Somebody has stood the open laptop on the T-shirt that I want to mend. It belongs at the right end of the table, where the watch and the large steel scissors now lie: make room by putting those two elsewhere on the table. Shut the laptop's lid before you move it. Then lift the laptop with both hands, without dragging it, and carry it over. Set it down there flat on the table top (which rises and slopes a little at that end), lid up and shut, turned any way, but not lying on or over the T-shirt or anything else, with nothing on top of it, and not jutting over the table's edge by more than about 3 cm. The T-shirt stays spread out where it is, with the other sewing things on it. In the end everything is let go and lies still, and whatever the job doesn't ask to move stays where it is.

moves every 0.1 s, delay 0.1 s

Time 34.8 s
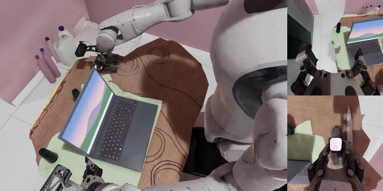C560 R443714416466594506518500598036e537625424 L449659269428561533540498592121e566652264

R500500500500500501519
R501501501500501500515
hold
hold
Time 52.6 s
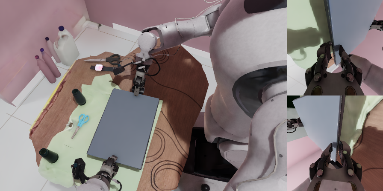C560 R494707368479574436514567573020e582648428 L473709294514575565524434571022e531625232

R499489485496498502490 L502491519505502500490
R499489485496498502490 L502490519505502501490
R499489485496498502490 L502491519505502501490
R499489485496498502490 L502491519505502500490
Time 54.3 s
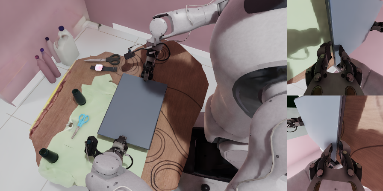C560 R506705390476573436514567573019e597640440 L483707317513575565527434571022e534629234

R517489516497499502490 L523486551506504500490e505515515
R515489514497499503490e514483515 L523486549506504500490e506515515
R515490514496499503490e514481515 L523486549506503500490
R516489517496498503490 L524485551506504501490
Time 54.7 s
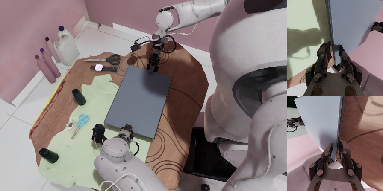C560 R512704401474573437513567573019e604634445 L487707328513576564528435571021e536633237

R515490515497499502490 L524485550507504500490
R516492515497499502490 L525486549507504500490
R516492518497499502490 L526486551506504500490
R515492516497499502490 L525485549506504500490
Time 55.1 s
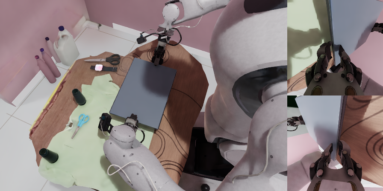C560 R519703412473573437513567573019e609627450 L493707341512575565529435570021e536636242

R514493516497499502490 L525485548506504500490
R515493519497499502490 L526485550506504500490
R514493517497500502490 L525485548506504500490e505513523
R514494516497500503490 L525485548506504500490e506513525
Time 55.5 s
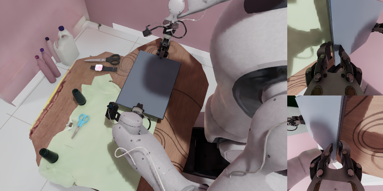C560 R526703424473573438513567573019e612621452 L498707352512576564531436570021e536640249

R515494519497500503490 L527485550507504499490
R513494517497500502490 L526486547507504499490
R513495517497499502490 L526487547506504499490
R513496519497499503490e502489505 L527487549506504500490
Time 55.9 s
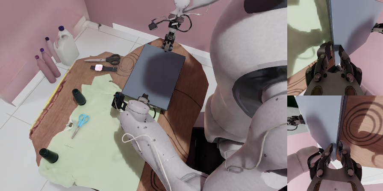C560 R533703435472573438513567573018e615617453 L504708364512575565532435569021e537643256

R511495518497500503490e501490504 L526486546506504500490
R512496518497500503490 L526487545506504499490
R511497519497500503490 L526488546505504499490
R510497518498500503490 L525487544505503500490
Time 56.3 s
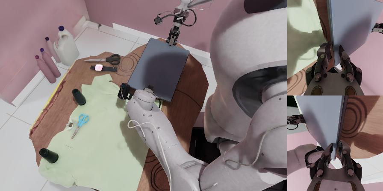C560 R540704447470572438513568572018e616614454 L510709376513575565534435568021e538645264

R502495507498500503490 L519486533506503500490e507505519
R500498503498499503490 L517489528506503499490e507505517
R500501503497499503490 L517491528505503498490
R500501504497500503490 L517491529505503499490
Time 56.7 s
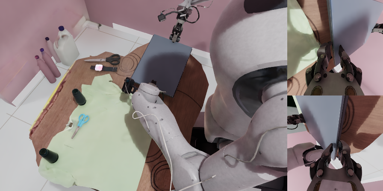C560 R544706453470572438513568572018e615614455 L513711382513575565534435568021e539647270

R497499500498500503490 L515489526505503500490
R494500496498500503490 L514490521505503499490
R493501493498499503490 L513491519505503499490
R493502492498499503490 L513492519506503499490
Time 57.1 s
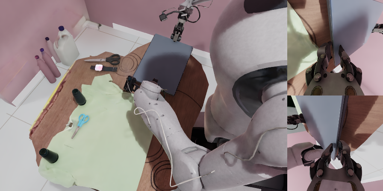C560 R545708455470572438514568572018e614616454 L514713385512575565535436568021e540647273

R493501493497499503490 L513491519506503499490
R493501493497499503490 L513490519505502499490
R493502492498500503490 L513490519505502499490
R492500492498500503490 L512489519505503499490
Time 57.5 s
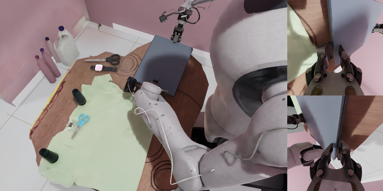C560 R545710456470573438513567573018e613618454 L514715385512575565535436568021e540647274

R493498491497499503490 L512487518506503499490
R492496491497499504490 L512484518506503499490
R491495491498499504490 L512483518506503499490
R492495490498500503490 L512484518505503499490
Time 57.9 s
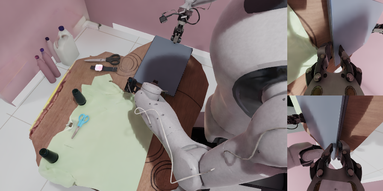C560 R545711456470572438513568572018e612618454 L514716386512575565535436568021e540647275

R492495490498500503490 L512484518505503499490
R492495490497499503490 L512484518506503499490
R491494491497499503490 L512483518506503499490
R491494491497499504490 L512483518506503498490
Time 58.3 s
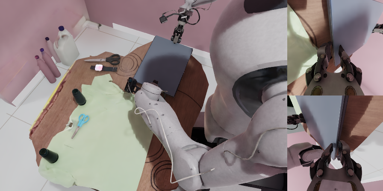C560 R546711456470573438514568572017e613618454 L514716386512575565535436568021e540647275

R491494491498499504490 L512483518506503498490
R491495491498499504490 L512483518505502499490
R491495491498499503490 L512483518505502499490
R491495491497499503490 L512482518506503499490
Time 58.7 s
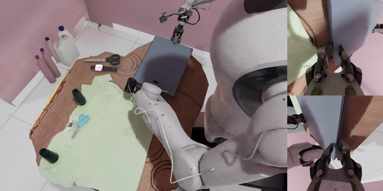C560 R545711456470572438513568573017e613618454 L514717385512575565535436568020e540647275

R492495491497500503490 L512482518506503499490
R492495491498500503490 L512482519506503499490
R492495490498500503490 L512482518506503499490
R492495490498499503490 L512482518506503499490
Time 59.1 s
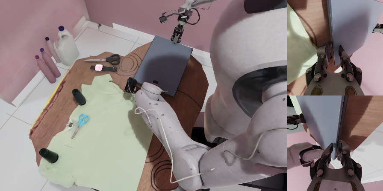C560 R545711456470573438514568572017e612618454 L514717386512575565535436568020e540647275

R492494491497499504490 L512482518506503499490
R492494491497499504490 L512482518506503499490
R492495491498499503490 L512482518506503499490
R492495490498499503490 L512482518506503499490
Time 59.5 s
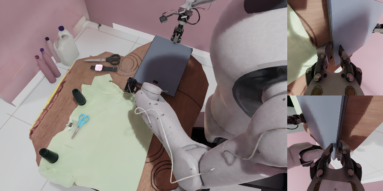C560 R545711456470572438513568572017e613618454 L514717386512575565535436568020e540647275

R492495490498499503490 L512482518506503499490
R492495491498499503490 L512482518506503499490
R491495491497499503490 L512482518506503499490
R492498492497499503490 L512485520506503499490
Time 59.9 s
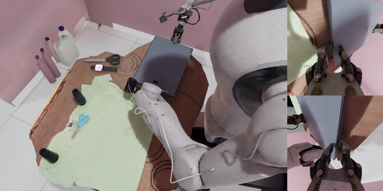C560 R545711456470572438514568572017e612619454 L514717386512575565535436568020e540647275

R493501494498499503490 L513487521506503499490
R493500493498500503490 L513486520506503498490
R493500493498500503490 L513486520506503498490
R493501493498499503490 L512486520506502499490
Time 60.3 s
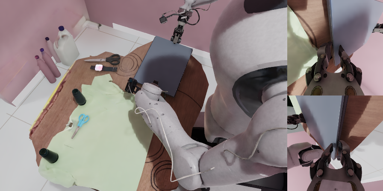C560 R546713456470573438514568572017e611620453 L515718386512575565535436568020e540647276

R492499493498499504490 L512485520506502499490
R493499492497499503490 L512485520506503499490
R493500492497500503490 L512486519506503499490
R492500492498500503490 L512486519506503499490
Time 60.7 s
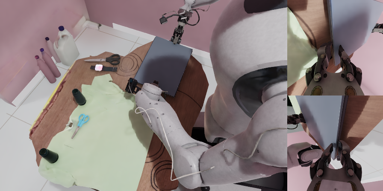C560 R546714457470572438513568572017e611621453 L515719387512575565535435568020e541648277

R492500492498500503490 L511486519505503499490
R492499492498499503490 L512485519505503499490
R492498492498499503490 L511484519506502499490
R492497492498499503490 L511484519506502499490
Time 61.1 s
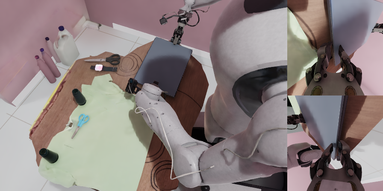C560 R546715457470572438513568572017e610622452 L515720387512575565535436568020e541647277

R493497491497500503490 L511483519506503499490
R493497491497500503490 L511483518506503499490
R492496491498499503490 L511483518506503499490
R492496491498499503490 L511483518506502499490
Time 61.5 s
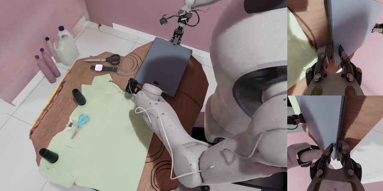C560 R546716457470572438514568572017e610622452 L515720387512575565535436568020e541648277

R492496491498499503490 L511483518505502499490
R492496491498499503490 L511483518505503499490
R491495491498499503490 L511483518506503499490
R491495491498499503490 L511483518506503499490
R492496491498499503490 L511483518506502499490
R492496491498499503490 L511483518506502499490
R492495491498499503490 L511482518506503499490
R491495491498500504490 L510482518506503499490
R491495491497500504490 L510482518506503499490
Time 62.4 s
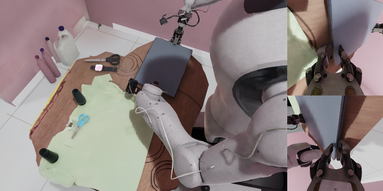C560 R546716457470572438514568572017e610622452 L515720387512575565535436568020e541648277

R499497500499499501514 L504490509503501499514
R506498508500500499500 L499497500500500500500
R506497511501500499496 L497496498500500500496
R506496511501500499489 L496496494500500500488
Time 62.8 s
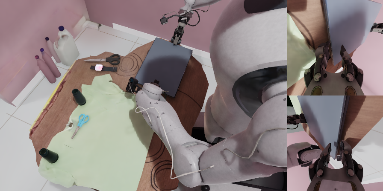C560 R547715459470572438513568572025e610622453 L515719387513575565535435567028e540647277

R503493509500500500495 L496494492500500500495
R504493510 L496491491
R505485512501500500517 L495484489500499500513
R506477512501500500516e504474512 L495477489500499500513
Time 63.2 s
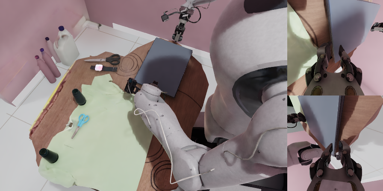C560 R548711462469572437513568572025e610617455 L513715384512575565536436568026e540647273

R506466512501499499519e506461516 L496466491501500500518
R508459511501499498511 L496458491501500499512
R507463509501499498513 L495460493501500500512
R508471505500498498508 L496466494501500501507e500499492
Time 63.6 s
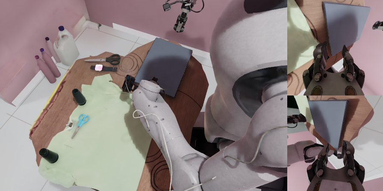C560 R549696467469572438513568572046e613606459 L512701380512575565535435568046e538646267

R506486502 L499482497e502501497
R502496501 L499494499
hold
hold
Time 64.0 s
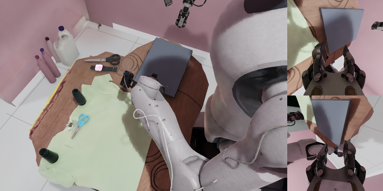C560 R551693467470572438513568572050e614603459 L512696380512574566536435567049e538646266

hold
hold
hold
hold
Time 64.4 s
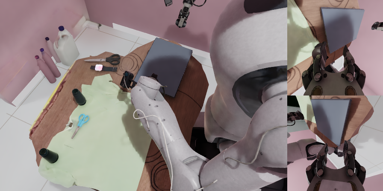C560 R551693467470572437513568572050e614603459 L511697379512575566536435567049e538646265

hold
hold
hold
hold
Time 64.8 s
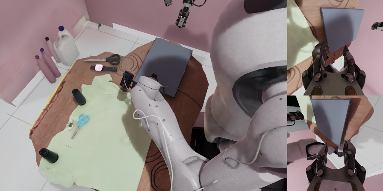C560 R551693467470572437513568572050e614603459 L511696379512574566536435567049e538646265

hold
hold
hold
hold
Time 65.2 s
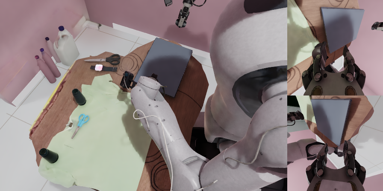C560 R551693467470572437513568572050e614603459 L512696379512574566535435567049e538646265

done
